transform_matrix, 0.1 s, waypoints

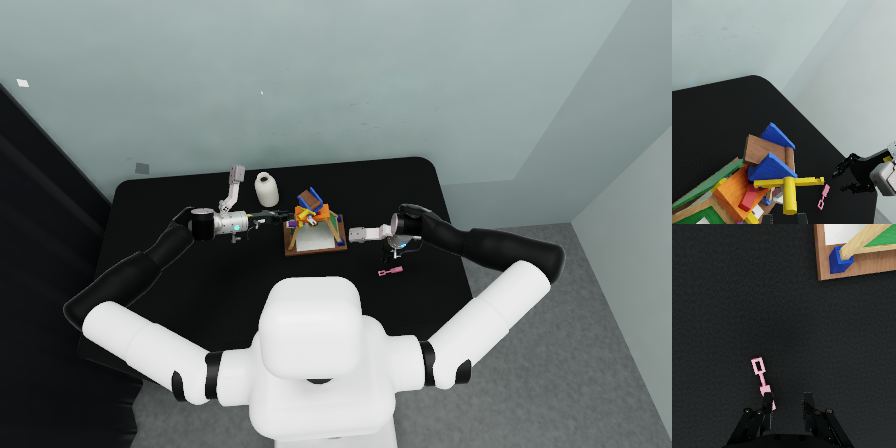R 402 -207 111, 16 12 -98, 98 -10 15, 29. L 485 88 243, 33 -85 -41, -63 -52 57, 24. Camera -132 -21 1238, 50 -3 -87, -6 -100 0
right matrix: 0.076 0.984 0.163 0.402 0.988 -0.096 0.118 -0.207 0.132 0.152 -0.980 0.111; gripper: 0.029
left matrix: 0.704 -0.630 0.328 0.485 -0.073 -0.523 -0.849 0.088 0.707 0.574 -0.414 0.243; gripper: 0.024

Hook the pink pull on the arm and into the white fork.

right matrix: 0.015 0.994 0.109 0.393 1.000 -0.017 0.018 -0.229 0.019 0.108 -0.994 0.087; gripper: 0.028
left matrix: 0.702 -0.631 0.329 0.484 -0.071 -0.522 -0.850 0.115 0.708 0.573 -0.411 0.244; gripper: 0.025
